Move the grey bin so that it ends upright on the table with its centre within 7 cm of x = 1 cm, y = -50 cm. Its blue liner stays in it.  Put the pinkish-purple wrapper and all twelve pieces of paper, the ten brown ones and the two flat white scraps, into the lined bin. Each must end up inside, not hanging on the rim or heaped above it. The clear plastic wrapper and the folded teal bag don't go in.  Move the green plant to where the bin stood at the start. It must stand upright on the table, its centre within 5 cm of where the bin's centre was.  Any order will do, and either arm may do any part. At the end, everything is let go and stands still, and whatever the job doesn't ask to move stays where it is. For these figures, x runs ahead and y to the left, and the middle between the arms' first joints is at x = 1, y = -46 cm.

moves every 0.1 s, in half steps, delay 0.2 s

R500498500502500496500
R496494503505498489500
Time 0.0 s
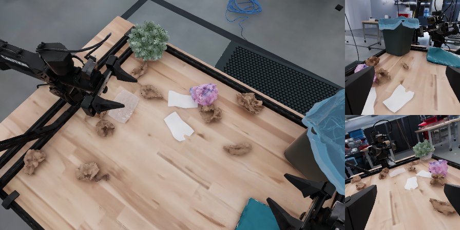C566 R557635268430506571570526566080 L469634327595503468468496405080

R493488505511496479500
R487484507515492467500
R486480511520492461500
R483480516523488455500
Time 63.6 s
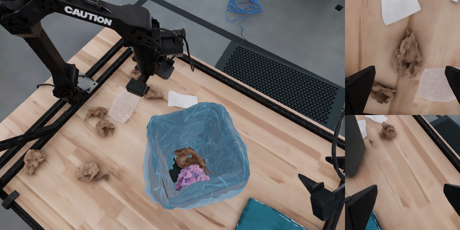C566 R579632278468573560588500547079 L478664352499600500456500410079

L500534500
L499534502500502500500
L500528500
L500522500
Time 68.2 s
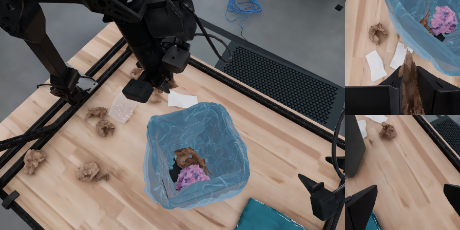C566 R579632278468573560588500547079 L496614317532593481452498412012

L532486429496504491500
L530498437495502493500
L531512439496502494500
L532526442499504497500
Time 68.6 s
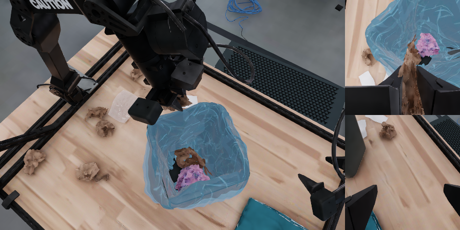C566 R579632278468573560588500547079 L504608300539589476450499414012

L531534444501504498500
L529542452
L527550455501504498500
L524552461
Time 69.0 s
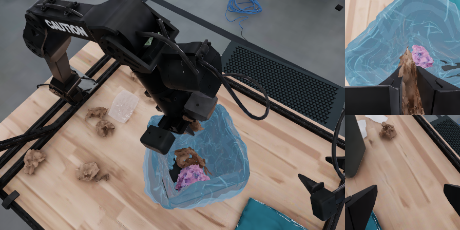C566 R579632278468573560588500547079 L509614290540588475448499415012

L514534476
L511526483
L510526485500502500500
L510528485
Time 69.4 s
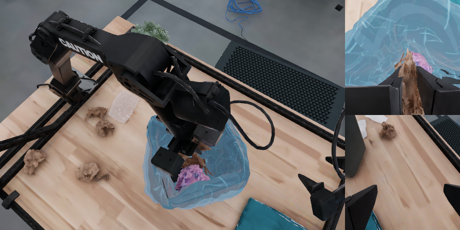C566 R579632278468573560588500547079 L513622284540588475446500416012

L509526487
L507518490
L505514491
L504512493
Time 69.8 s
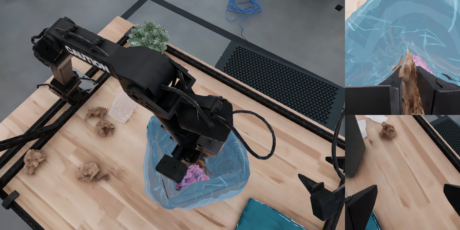C566 R579632278468573560588500547079 L515628281540588474446500416012

L505510496
L505510496502502501500
L503508495
L503508495
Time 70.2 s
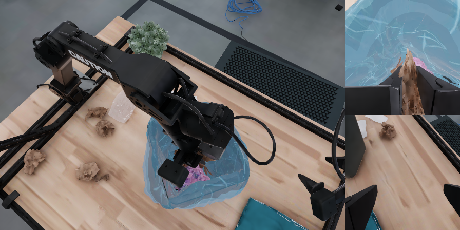C566 R579632278468573560588500547079 L516630279539588474446500416012

L502508496
L501504498
hold
hold
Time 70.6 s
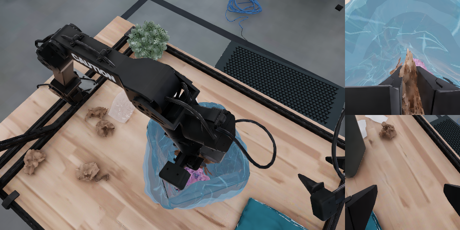C566 R579632278468573560588500547079 L516631279539589475445500416012

hold
L500498500500500500540
L501496498500500500540
L494470517499496497540
L484442537499494497537
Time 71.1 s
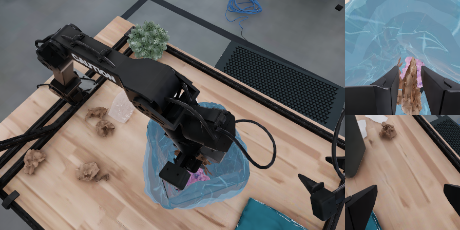C566 R579632278468573560588500547079 L516631279539588475445500416033

L478424561497490496525
L478420574498488495511
L477450576502488501500
L477478576506490510500
